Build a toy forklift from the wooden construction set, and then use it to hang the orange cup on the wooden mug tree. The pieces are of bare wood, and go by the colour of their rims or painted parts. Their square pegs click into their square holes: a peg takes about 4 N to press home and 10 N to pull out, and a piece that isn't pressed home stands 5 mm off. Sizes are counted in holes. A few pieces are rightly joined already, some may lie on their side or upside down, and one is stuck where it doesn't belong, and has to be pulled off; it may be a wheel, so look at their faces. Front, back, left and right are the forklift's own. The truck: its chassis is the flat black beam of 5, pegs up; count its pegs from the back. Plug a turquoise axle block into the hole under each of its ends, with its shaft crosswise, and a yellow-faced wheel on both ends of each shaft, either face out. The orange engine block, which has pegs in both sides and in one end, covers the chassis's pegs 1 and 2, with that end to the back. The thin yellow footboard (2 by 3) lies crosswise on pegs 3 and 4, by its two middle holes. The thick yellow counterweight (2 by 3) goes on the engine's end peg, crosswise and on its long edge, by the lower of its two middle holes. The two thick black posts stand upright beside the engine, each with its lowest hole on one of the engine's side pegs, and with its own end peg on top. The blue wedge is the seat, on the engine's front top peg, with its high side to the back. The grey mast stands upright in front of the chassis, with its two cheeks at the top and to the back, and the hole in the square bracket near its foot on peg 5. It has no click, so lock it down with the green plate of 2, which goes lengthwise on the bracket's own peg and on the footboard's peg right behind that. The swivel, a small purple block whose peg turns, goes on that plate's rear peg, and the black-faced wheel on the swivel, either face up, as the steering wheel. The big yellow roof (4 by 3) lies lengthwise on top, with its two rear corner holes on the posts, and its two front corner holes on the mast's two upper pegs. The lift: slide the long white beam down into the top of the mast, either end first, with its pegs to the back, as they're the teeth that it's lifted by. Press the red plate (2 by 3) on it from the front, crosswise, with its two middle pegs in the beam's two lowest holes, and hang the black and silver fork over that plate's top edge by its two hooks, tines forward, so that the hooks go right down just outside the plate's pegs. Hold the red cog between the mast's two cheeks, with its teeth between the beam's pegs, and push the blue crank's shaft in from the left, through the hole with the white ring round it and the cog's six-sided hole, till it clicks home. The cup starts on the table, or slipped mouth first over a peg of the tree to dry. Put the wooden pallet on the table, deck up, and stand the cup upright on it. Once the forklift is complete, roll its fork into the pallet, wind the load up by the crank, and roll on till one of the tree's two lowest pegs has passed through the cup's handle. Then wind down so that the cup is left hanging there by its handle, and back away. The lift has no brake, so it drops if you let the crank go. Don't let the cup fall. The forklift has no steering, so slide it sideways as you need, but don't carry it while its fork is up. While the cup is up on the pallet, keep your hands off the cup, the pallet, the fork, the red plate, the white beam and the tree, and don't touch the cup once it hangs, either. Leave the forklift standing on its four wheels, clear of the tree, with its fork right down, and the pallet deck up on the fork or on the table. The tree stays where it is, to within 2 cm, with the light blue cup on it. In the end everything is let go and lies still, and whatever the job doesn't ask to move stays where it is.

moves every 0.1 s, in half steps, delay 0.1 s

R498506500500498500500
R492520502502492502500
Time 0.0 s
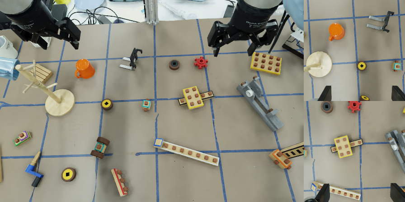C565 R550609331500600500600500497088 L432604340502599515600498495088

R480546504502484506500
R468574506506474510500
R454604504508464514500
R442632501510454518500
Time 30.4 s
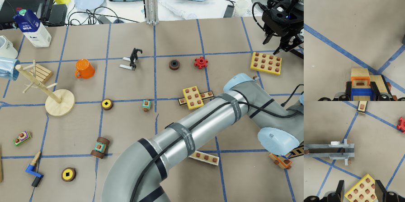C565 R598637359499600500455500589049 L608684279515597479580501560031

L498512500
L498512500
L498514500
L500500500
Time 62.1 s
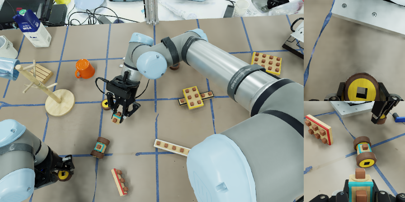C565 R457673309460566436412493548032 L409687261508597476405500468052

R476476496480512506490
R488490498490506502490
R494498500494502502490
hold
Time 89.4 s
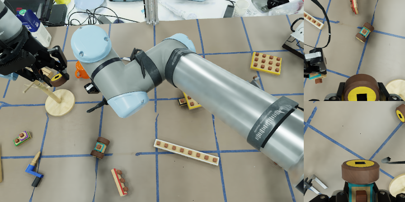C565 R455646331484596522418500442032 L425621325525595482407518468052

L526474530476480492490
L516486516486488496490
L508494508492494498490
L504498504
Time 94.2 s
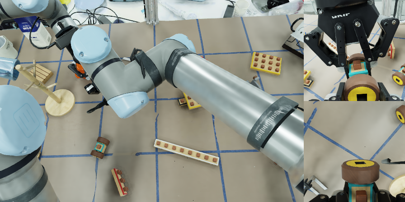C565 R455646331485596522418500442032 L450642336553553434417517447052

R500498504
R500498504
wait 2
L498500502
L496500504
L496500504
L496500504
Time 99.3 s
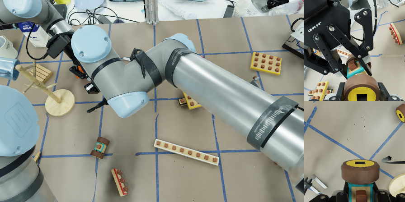C565 R455646331484596522418500442032 L450642337561549438422550463052

hold
R502502500500502502490
R510506500500504508490
R522512502500508514490
R536520502500512524490
R550524501502518532490
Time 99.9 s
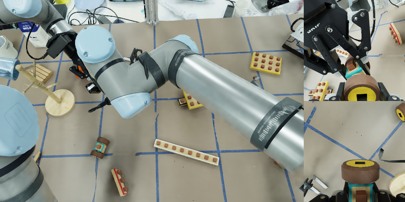C565 R456646332482596522417498444032 L450642337562549439422550463052

R566526495502522540490
R578526487504524548490
R590524475507526552490
R600520459509526556490
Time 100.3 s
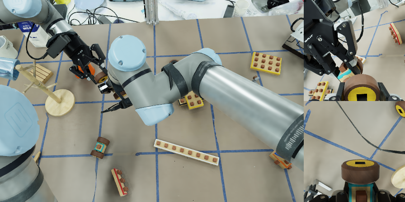C565 R463649332469592526414485451032 L450642337562549439422550463052

R605514443511524558490
R607506425513522558490
R605498411513520556490
R599492397515518554490
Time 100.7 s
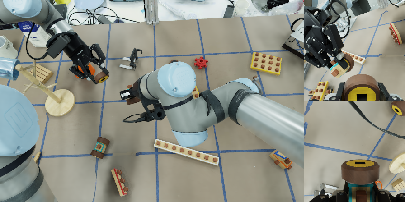C565 R476651326452581533415466459032 L450642337562549439422550463052

R589486389515516550490
R579484387514512544490
R565482393512510538490
R551484407510506530490
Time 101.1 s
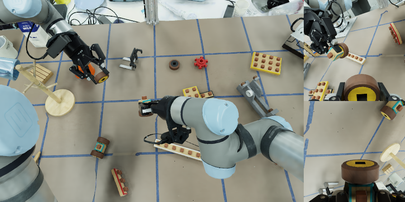C565 R487649314438567542421451462032 L450642337562549439422550463052

R535488428508504522490
R522492452504502514490
R512496472502502508490
R506498486
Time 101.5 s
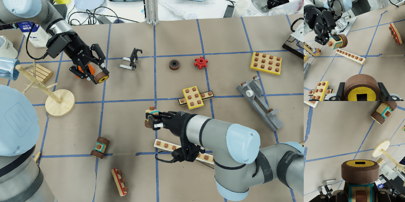C565 R492648304433559545426445462032 L450642337562549439422551463052

R504500492
hold
hold
hold
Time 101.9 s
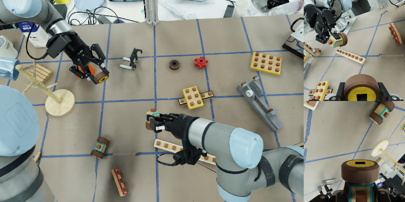C565 R493647303432558546426444462032 L450642337562549439422551463052

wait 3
L502500498502502498490
L512500496506508496490
L526500490514516490490
L544498482520528482490
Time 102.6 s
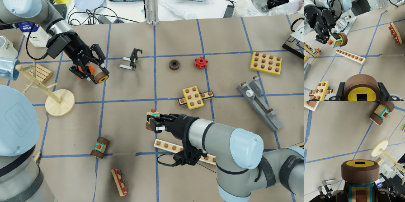C565 R493647303432558546426444462032 L450642337561549438422551464052

L562496473528538474490
L576494465534550466490
L590494459540558458490
L600492451544568452490
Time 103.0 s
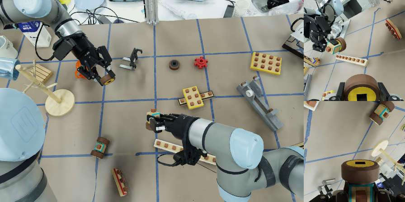C565 R493647303432558546426444462032 L457642334557550435424562481052

L607492445545574446490
L611492439545578442490
L613492433545580438490
L613492431543582436490
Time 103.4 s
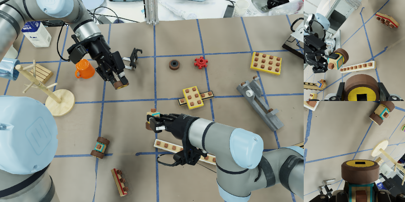C565 R493647303432558546426444462032 L470641328548551429439578515052

L609492429539580436490
L603492429537578438490
L593492431531574440490
L583494435527566446490
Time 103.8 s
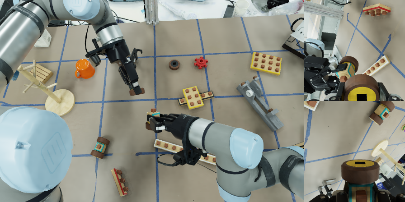C565 R493648303432558546426444462032 L483641319537553423471585544052

L571494443524558452490
L558496453518548462490
L542496466512534472490
L526496478508522482490
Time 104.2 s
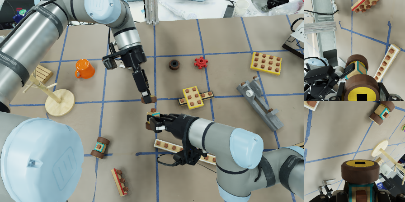C565 R493648303432558546426444462032 L492640312529554421501583556052

L516498488504512490490
L508498494502506494490
L504498498
hold
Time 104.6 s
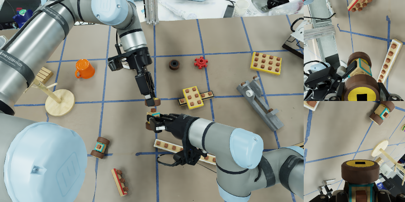C565 R493648303432558546426444462032 L494640310526554420510581558052

hold
hold
L502500500500510488490
L502500500500520474490
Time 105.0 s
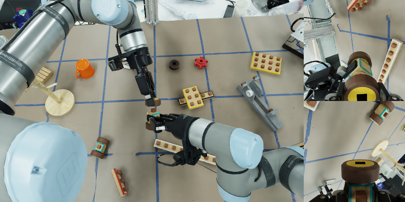C565 R493648303432558546426444462032 L494639310526554420511581558052

L502502500500530464490
L500504500500536456490
L500504500500540452490
L500504500497540448490
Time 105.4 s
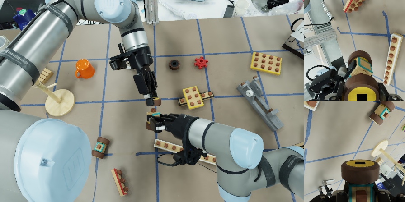C565 R493648303432558546426444462032 L494639310524551417528578556052

L500502500497540448490
L500502500497540448490
L500502500497540448490
L500504500497542448490
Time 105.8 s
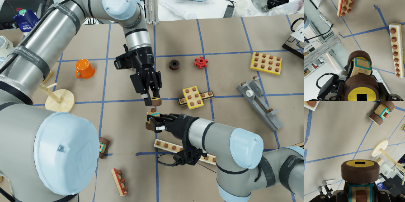C565 R493648303432558546426444462032 L495639310520545413553569549052

L500504500498532460490
L500504500498522472490
L498504500500512484490
L498504500500506492490
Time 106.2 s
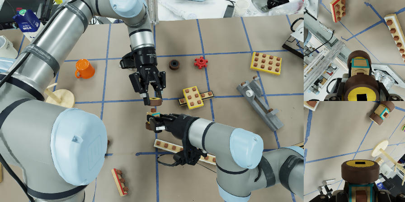C565 R493648303432558546426444462032 L495639310516541410571558540052

L498504500
hold
hold
hold
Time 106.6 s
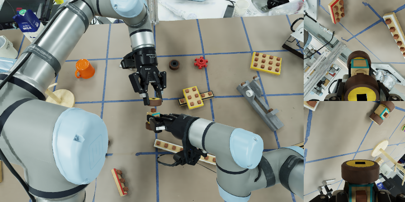C565 R493648303432558546426444462032 L495639310515541410573556538052

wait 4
L500502496
L500506490
L500508488500502498490
L500504488
L500502488
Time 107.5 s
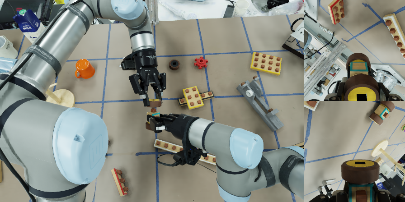C565 R493648303432558546426444462032 L494641310515541410573557538052

L500500490
L500500490
L500500490
L500502490
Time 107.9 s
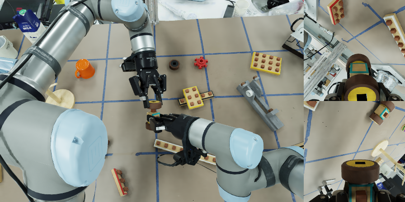C565 R493648303432558546426444462032 L494641308515541410574556537052

L500502490
L500502490
L500502490
R500498504 L500500492
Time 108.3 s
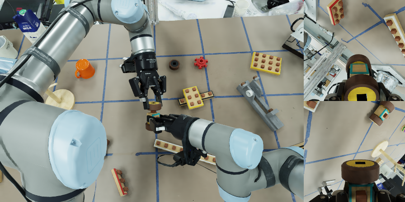C565 R493648302432558545427444462032 L494642308515541410574556538052

R500496504 L500500500
R500496506 L500500500
R500494506
R500494506
R500496506
R500496506
R500496506
R500496504 L500502498
R500496504 L500502496
R500496504 L500504496
R500496504 L500504494
R502494506 L500504494
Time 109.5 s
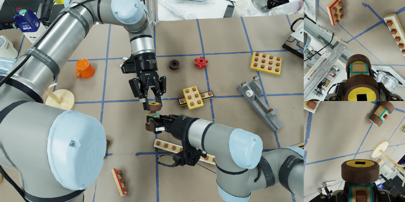C565 R492648302432558545426444462032 L494642307515541410574556538052

R502494506 L500502492
R502494506 L500502492
R502492506 L500500492
R502492506 L500500492
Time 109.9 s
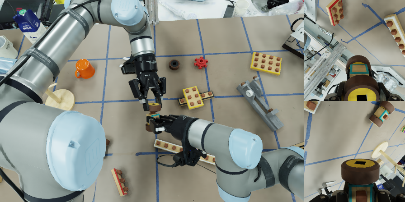C565 R492648302432558545427443463032 L494643307515541410574556538052

R502492506 L500500492
R502492506 L500500492
R502492506 L500500492
R502492508 L500500492
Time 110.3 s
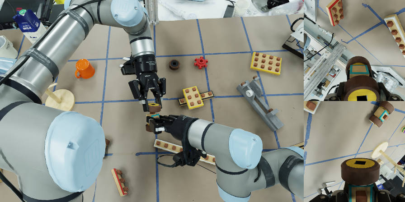C565 R492648302432558545427443463032 L494643306515541410574556538052

R502492508 L500502492
R502492508 L500502492
R502492508 L502500492
R502492508 L502500494
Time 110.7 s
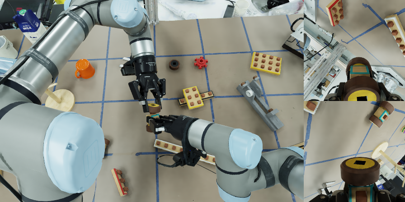C565 R492649302432558545427443463032 L494644306515541410574556538052

R502492508 L502500494
R502492508 L502498496
R502492508 L502498496
R502492508 L502498496
R502492508 L502498496
R502492508 L502498496
R502492508 L502498496498498498490
R502492508 L502498496496496498490
R502492508 L502498496494496496490
R502492508 L500498496492494496490
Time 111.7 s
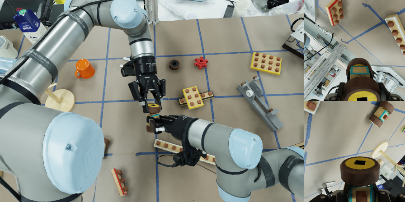C565 R492649302432558545427443463032 L494644305515541410574556538052

R502492506 L500498496490494496490
R502494506 L500500496488494496490
R502494506 L500500498488494496490
R502494506 L500502498488494494490
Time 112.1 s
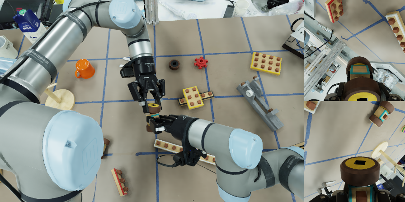C565 R492648302432558545427443462032 L494644305518538409574556538052

R502494506 L500502498492494496490
R502494506 L500500498494496496490
R502494506
R502494506
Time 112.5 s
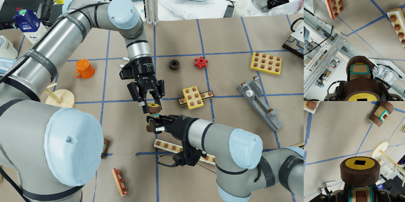C565 R492648302432558545427443462032 L494644305521534408574556538052

R502494506
R502494506
R502494506
R502494506
R502494506 L500502498498498500490
R502494506 L500502498496496498490
R502494506 L498502498494494496490
R502494506 L498502498492494496490
R502494506 L500500498492494494490
